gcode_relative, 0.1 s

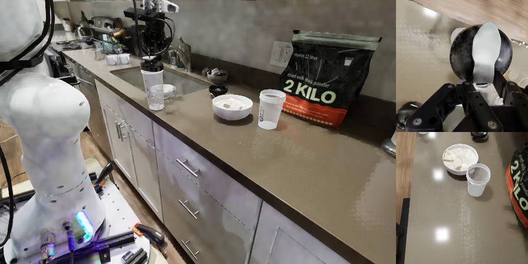R 463 342 224, -3 12 -99, -32 94 12, 36. Camera -2 -502 415, 55 66 -51, 77 -64 0

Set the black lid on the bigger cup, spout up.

G91 G1 X-0.1 Y0.9 Z-1.5 A-1.2 B-0.2 C-0.1 S0.3
